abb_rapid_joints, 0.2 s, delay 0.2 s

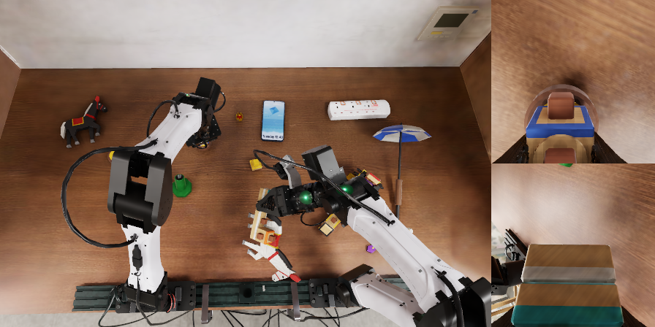R joints 23 71 46 -39 -45 22, 200 -31 155, 0 77 -64, 22 -62 -75, 31. L joints -17 123 96 -52 -8 -38, 442 142 57, 21 8 -97, 36 -93 0, 31. Camera 14 29 860, 39 -2 -92, -2 -100 1
T_ROB_R: MoveAbsJ [23.5,70.8,46.2,-39.3,-44.6,21.9], vmax, fine, tool0;
T_ROB_R: g_MoveTo 31.1;
T_ROB_L: MoveAbsJ [-17.3,123.2,96.1,-52.3,-8.0,-37.6], vmax, fine, tool0;
T_ROB_L: g_MoveTo 30.8;

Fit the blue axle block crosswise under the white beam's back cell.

T_ROB_R: g_MoveTo 0.0;
T_ROB_L: MoveAbsJ [-16.5,115.6,90.8,-50.1,0.9,-17.0], vmax, fine, tool0;
T_ROB_L: g_MoveTo 0.0;
